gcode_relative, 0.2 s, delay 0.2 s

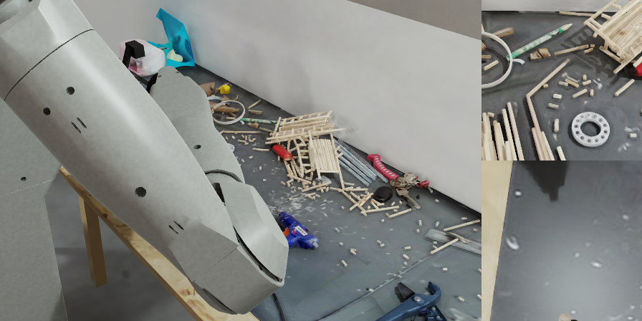R 339 -27 74, 1 -2 -100, 97 25 0, 4. L 450 233 163, 94 -2 -34, -2 -100 1, 89. Camera -136 -877 703, 51 70 -49, 81 -59 0

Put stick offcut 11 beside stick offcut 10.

T1 G91 G1 X-19.7 Y16.2 Z-5.5 A0.1 B-0.3 C1.1 S0.0
T2 G91 G1 X0.0 Y0.0 Z0.0 A0.0 B0.0 C0.0 S89.4
